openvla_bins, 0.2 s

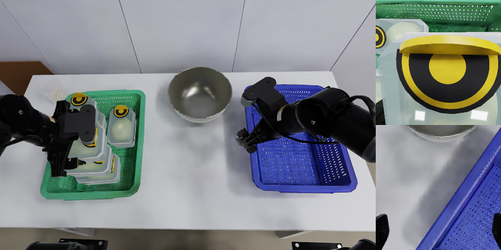R 170 11 589, -20 16 97, 83 -50 25, 100. L -253 46 564, 12 28 95, 9 95 -29, 79. Camera 728, -4 -50 -87

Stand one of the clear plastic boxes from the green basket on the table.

128 128 128 128 128 128 255 168 125 124 126 111 92 173
